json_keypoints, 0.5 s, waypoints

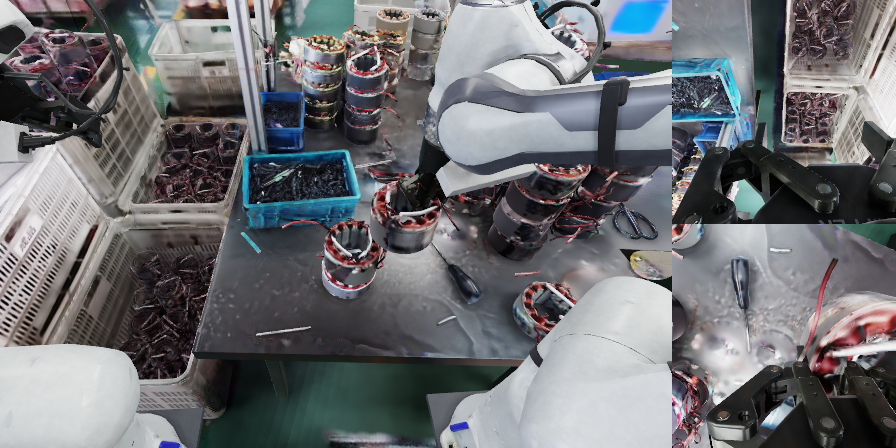R 324 -209 246, 1 -3 -100, -27 96 -3, 25. L 349 356 383, 45 -3 -89, -1 100 -4, 88. Camera -105 -1 719, 65 -6 -76, -6 -100 3
{"right": {"points": [323.3, -205.9, 365.7, 330.1, -230.7, 246.4, 317.9, -187.8, 245.1]}, "left": {"points": [294.6, 359.5, 489.9, 348.3, 410.2, 380.8, 349.0, 301.9, 384.7]}}

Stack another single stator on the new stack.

{"right": {"points": [349.2, -130.9, 360.1, 352.2, -140.6, 240.1, 346.6, -121.4, 240.1]}}
